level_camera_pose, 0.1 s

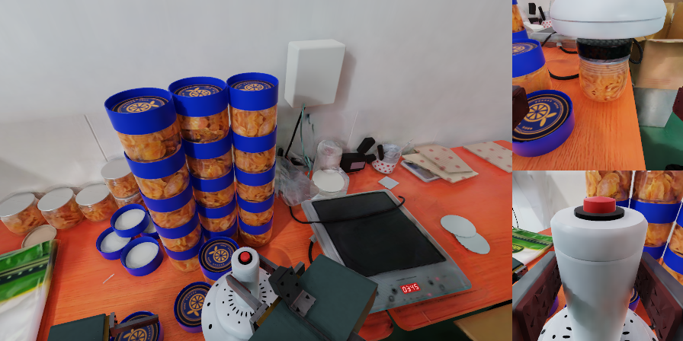R -12 322 171, -72 18 67, 68 1 73, 39. L -171 483 120, 91 21 36, 37 0 -93, 86. Base. Camera 596, 0 64 77, 100 0 0
R497581293428518567568501573039 L457621280591521536537500407086 B500500500

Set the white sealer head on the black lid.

R497582293428518567568501573009
